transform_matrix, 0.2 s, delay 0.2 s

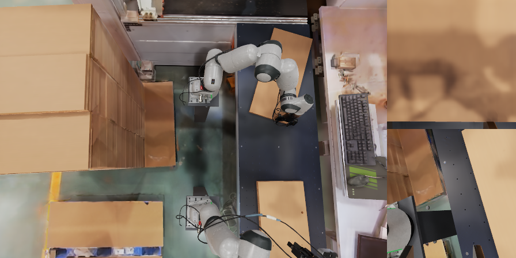R 426 -530 343, -44 37 -82, 81 -24 -54, 57. L 547 193 11, -7 -26 -96, 96 -30 1, 81. Camera -114 -91 1513, 0 15 -99, 100 2 0
right matrix: 0.393 0.806 -0.443 0.426 0.900 -0.237 0.366 -0.530 0.190 -0.543 -0.818 0.343; gripper: 0.057
left matrix: 0.288 0.955 -0.067 0.547 0.920 -0.296 -0.256 0.193 -0.265 0.012 -0.964 0.011; gripper: 0.081

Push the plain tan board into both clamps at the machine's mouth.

left matrix: 0.281 0.957 -0.066 0.558 0.927 -0.289 -0.240 0.225 -0.249 0.006 -0.969 -0.001; gripper: 0.080
